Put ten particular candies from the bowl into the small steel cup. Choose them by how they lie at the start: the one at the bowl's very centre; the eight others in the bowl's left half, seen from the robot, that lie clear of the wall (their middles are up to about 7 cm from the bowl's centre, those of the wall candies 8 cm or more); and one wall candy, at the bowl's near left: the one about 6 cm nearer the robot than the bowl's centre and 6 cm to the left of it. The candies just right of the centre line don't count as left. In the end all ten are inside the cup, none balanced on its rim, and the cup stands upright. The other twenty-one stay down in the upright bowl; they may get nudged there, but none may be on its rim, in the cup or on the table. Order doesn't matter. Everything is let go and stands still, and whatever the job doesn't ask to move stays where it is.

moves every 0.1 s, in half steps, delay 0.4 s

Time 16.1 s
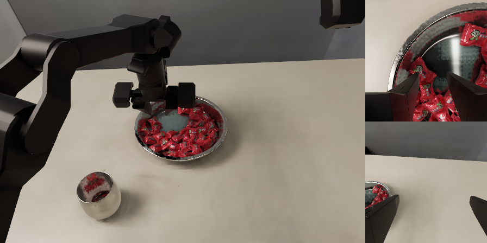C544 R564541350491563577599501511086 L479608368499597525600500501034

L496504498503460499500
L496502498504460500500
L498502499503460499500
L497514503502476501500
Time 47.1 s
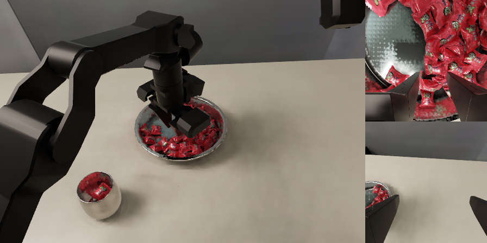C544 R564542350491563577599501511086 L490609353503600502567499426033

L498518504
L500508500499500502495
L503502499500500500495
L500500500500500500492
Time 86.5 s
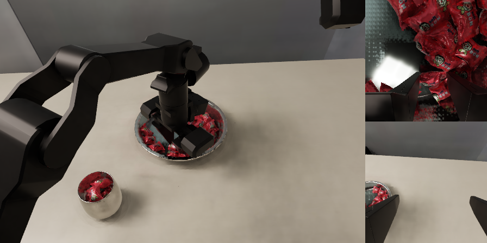C544 R564542350491563577599501511086 L491616346499600499567500426032

L500500500500500500492
L500500500500500500495
L502500501500500500495
L500488500500500500506
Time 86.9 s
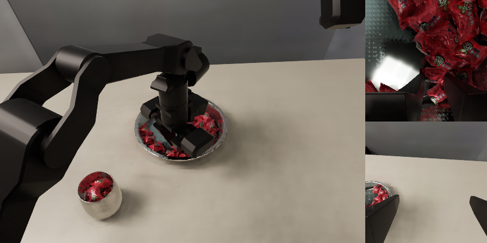C544 R564542350491563577599501511086 L491616346499600499567500426021

L497476501
L497470501
L500472500
L496478498
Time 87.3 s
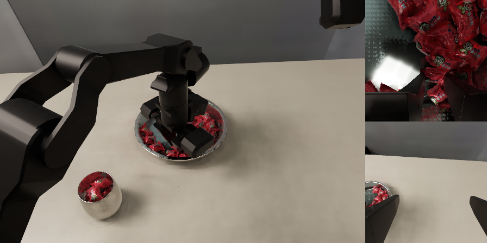C544 R564542350491563577599501511086 L491616346499600499567500426020

L493480497
L492482494
L491480491
L493488492
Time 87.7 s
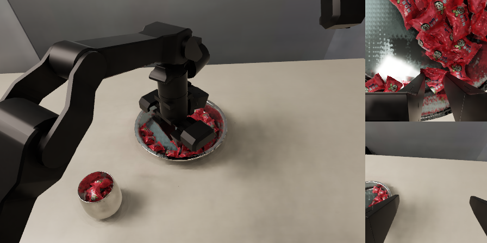C544 R564542350491563577599501511086 L491610346499600499567500426020

L497496497
hold
hold
L495498496
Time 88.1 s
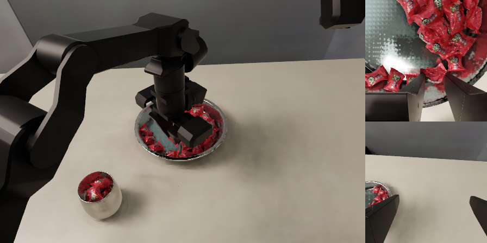C544 R564542350491563577599501511086 L489607345499600499567500426020

L483488488
L468476474
L454464461
L443462448
L432462436
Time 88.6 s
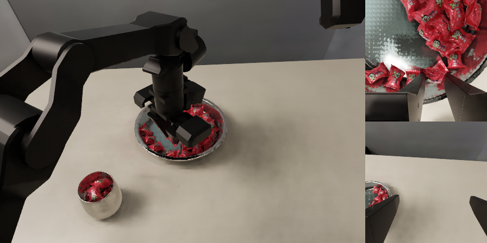C544 R564542350491563577599501511086 L488606344499600498567499426020

L430466427
L431474420
L435482420
L441492423
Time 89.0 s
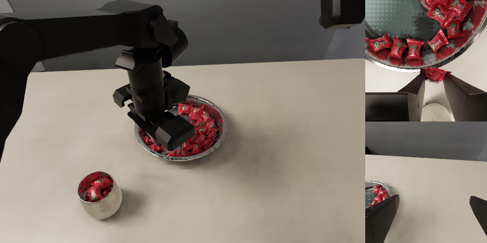C544 R564542350491563577599501511086 L479598336499600499567500426020

L450498431
L463502446
L479502469
L492500488
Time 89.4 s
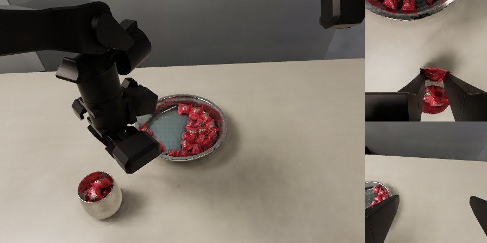C544 R564542350491563577599501511086 L466593320500600499567500426020

hold
hold
hold
hold
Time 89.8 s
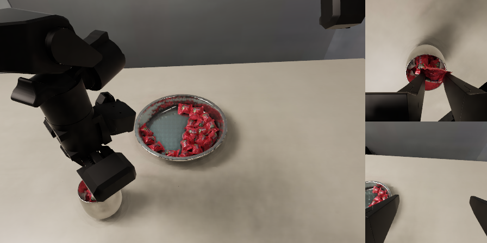C544 R564542350491563577599501511086 L459592311500600499567500426020

L500510500
L502518501
L502520501
L502518501
L502518501
L502516501
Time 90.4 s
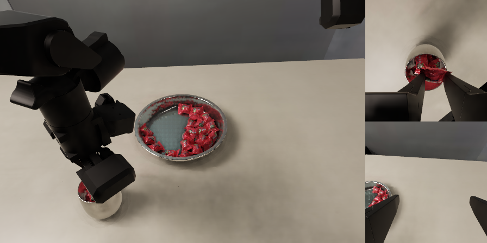C544 R564542350491563577599501511086 L459593311500600499567500426020

L502510501
L502504501499500502514
L500500500499500502509
hold
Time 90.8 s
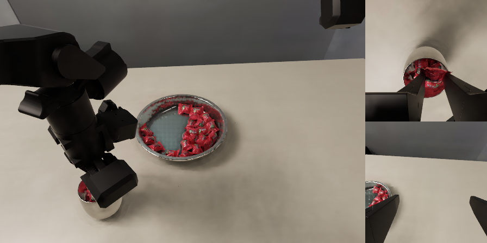C544 R564542350491563577599501511086 L459597311500600499567500426020

L500500500500500500495
hold
hold
hold
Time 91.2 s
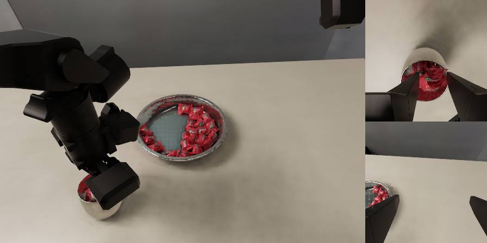C544 R564542350491563577599501511086 L460598311500600499567499426029

hold
hold
L501488498
L500476500
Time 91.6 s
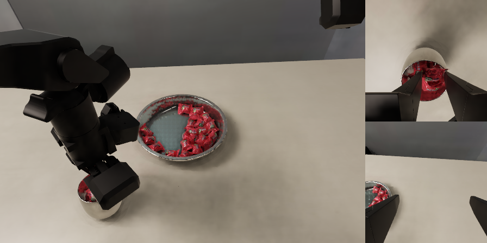C544 R564542350491563577599501511086 L460598311500600499567499426027

L500478500
L504482506
L507482510
L503486508
L501496503
hold
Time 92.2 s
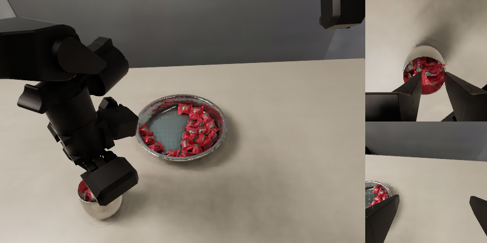C544 R564542350491563577599501511086 L460594311500600499567499426027

hold
hold
L505500509
L516500532
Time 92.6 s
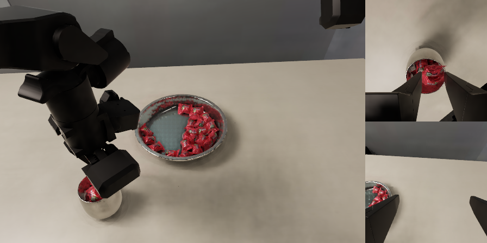C544 R564542350491563577599501511086 L461592312500600499567499426027

L533506559
L546514582
L553526596
L556536598
L555546591
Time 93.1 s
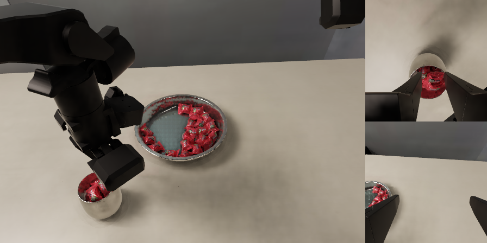C544 R564542350491563577599501511086 L463593317500600499567499426027

L550550578
L539544559
L524530535
L509512513
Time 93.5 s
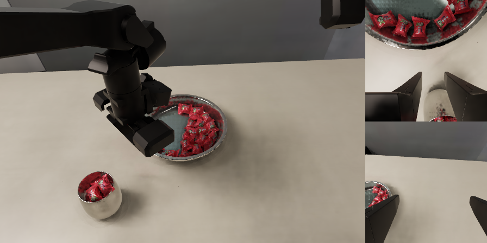C544 R564542350491563577599501511086 L473599335499600498567499426027

hold
hold
hold
hold
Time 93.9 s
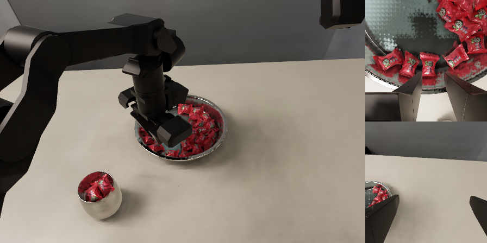C544 R564542350491563577599501511086 L480607345499600498567499426027

L497512501
L497524503
L495530502
L497530503
L500532500
L502530501
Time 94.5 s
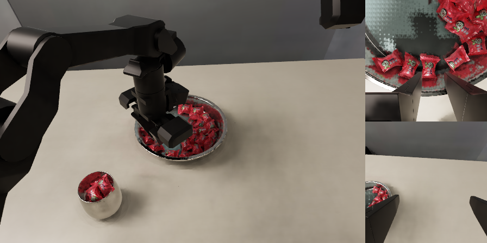C544 R564542350491563577599501511086 L480608345499600498567499426027

L500518500500500500495
L500506500500500500495
L501502498500500500492
L500502500500500500492
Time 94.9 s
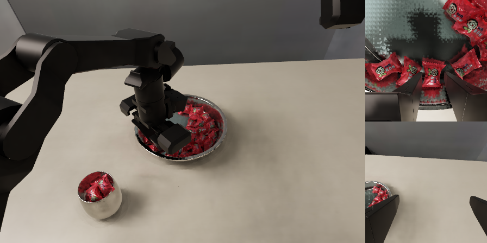C544 R564542350491563577599501511086 L479614346499600498567499426027

L498500499500500500495
L500500500500500500492
L501502498500500500495
L500500500500500500495
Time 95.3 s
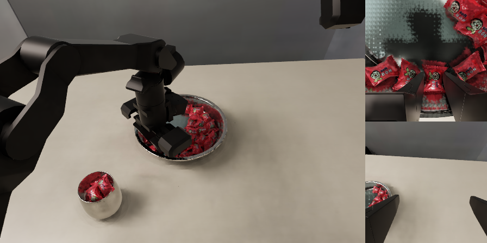C544 R564542350491563577599501511086 L480616346499600498567499426022

L498488499500500500506
L500478500
L500470500
L500472500
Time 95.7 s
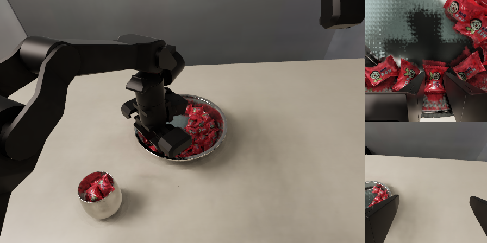C544 R564542350491563577599501511086 L480616346499600498567499426020

L497474497
L494472493
L495480496
L493484492
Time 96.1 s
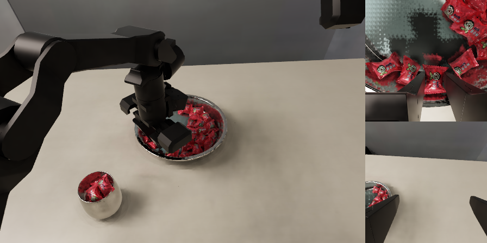C544 R564542350491563577599501511086 L480611346499600498567499426020

L491482487
L492486488
L496494494
hold
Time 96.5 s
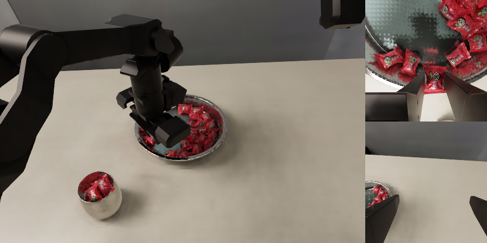C544 R564542350491563577599501511086 L479607345499600498567499426020

hold
hold
L494496495
L476484480
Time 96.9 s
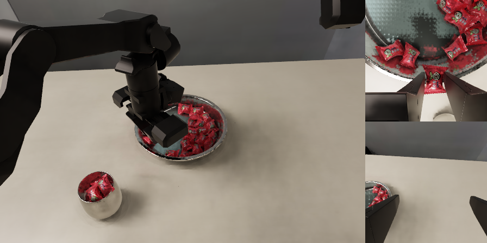C544 R564542350491563577599501511086 L478605343499600498567499426020

L455468460
L438460439
L429460424
L426466411
L430476407
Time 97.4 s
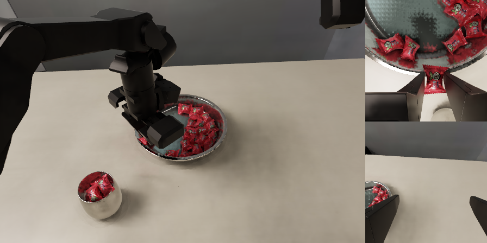C544 R564542350491563577599501511086 L475602340499600498567499426020

L440486415
L454494431
L472498456
L489502482
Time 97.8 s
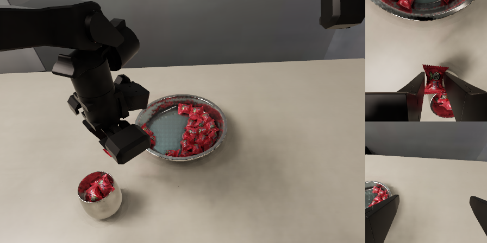C544 R564542350491563577599501511086 L461594325500600499567499426020

hold
hold
hold
hold
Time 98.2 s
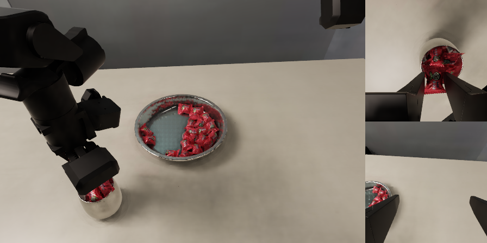C544 R564542350491563577599501511086 L453592313500600499567499426020

L500510500
L500516500
L498520499
L499520497
L501518498
L500516500
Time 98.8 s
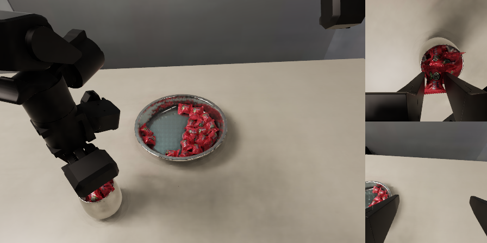C544 R564542350491563577599501511086 L453593313500600499567500426020

L498508499500500500514
L500504500500500500506
hold
L500500500500500500495
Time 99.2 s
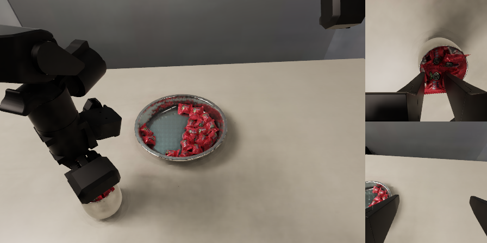C544 R564542350491563577599501511086 L453597313500600499567500426020

L500500500499500502506
hold
hold
hold
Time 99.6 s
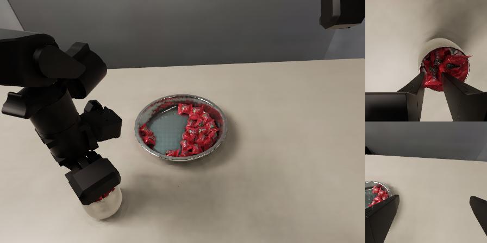C544 R564542350491563577599501511086 L452598313500600500567500426024

hold
L500488500
L501476498
L501480498
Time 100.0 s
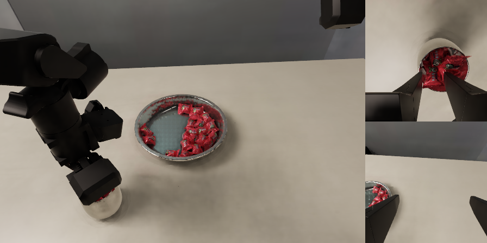C544 R564542350491563577599501511086 L453598313500600499567500426026

L500480500501500498519
L500476500500500500519
L500478500500500500508
L500490500
hold
